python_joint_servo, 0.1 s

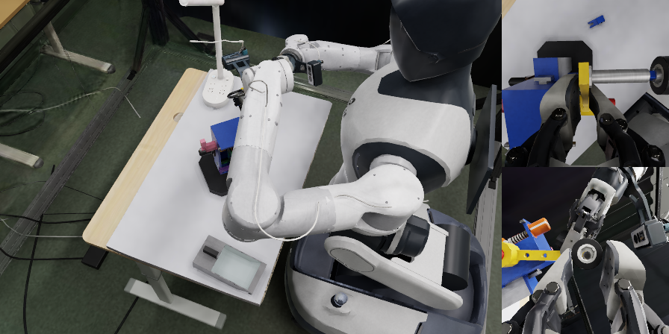R joints -80 -44 73 -107 -107 -20 -58, 362 -89 339, 5 94 35, 32 -35 88, 28. L joints -6 -57 -8 -112 -6 31 -66, 409 -11 316, 37 -38 -85, -72 -69 -1, 7. Camera 110 743 1244, 19 -51 -84, -94 -35 0
right.servo_j([-1.390, -0.759, 1.273, -1.866, -1.860, -0.347, -1.008])
right.gripper.move(0.028)
left.servo_j([-0.102, -0.987, -0.146, -1.956, -0.097, 0.540, -1.154])
left.gripper.move(0.007)

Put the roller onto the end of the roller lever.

right.servo_j([-1.379, -0.767, 1.266, -1.860, -1.864, -0.350, -1.003])
right.gripper.move(0.000)
left.gripper.move(0.000)
